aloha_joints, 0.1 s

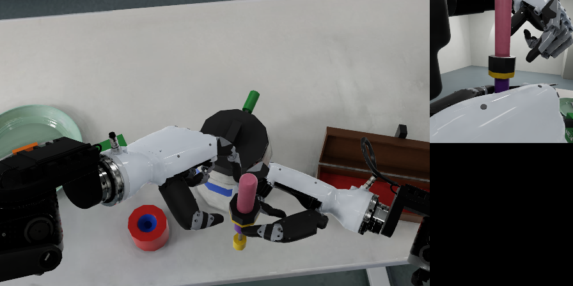R joints 34 -33 28 97 -60 2 11, 312 14 230, -37 92 8, 93 37 2, 16, tips -26 120 184, -32 163 205, -38 125 157, -59 130 148, -79 136 140. L joints -92 49 5 -114 47 -3 14, 325 30 283, -36 -61 -70, 87 -49 -2, 49, tips 9 107 196, 10 189 202, 23 127 151, 45 133 145, 66 138 140. Camera 82 64 888, 47 -4 -88, -8 -100 0
[-1.598, 0.858, 0.096, -1.996, 0.825, -0.058, 0.248, 0.53, 0.009, 0.107, 0.196, 0.010, 0.189, 0.202, 0.023, 0.127, 0.151, 0.045, 0.133, 0.145, 0.066, 0.138, 0.140, 0.597, -0.573, 0.493, 1.689, -1.049, 0.040, 0.184, 0.17, -0.026, 0.120, 0.184, -0.032, 0.163, 0.205, -0.038, 0.125, 0.157, -0.059, 0.130, 0.148, -0.079, 0.136, 0.140]

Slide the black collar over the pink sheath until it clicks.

[-1.602, 0.878, 0.094, -1.982, 0.825, -0.079, 0.228, 0.60, 0.009, 0.108, 0.196, 0.010, 0.189, 0.202, 0.023, 0.127, 0.151, 0.045, 0.133, 0.145, 0.066, 0.138, 0.140, 0.597, -0.573, 0.493, 1.689, -1.049, 0.040, 0.184, 0.00, -0.026, 0.119, 0.185, -0.032, 0.163, 0.205, -0.038, 0.125, 0.157, -0.059, 0.130, 0.148, -0.079, 0.136, 0.140]
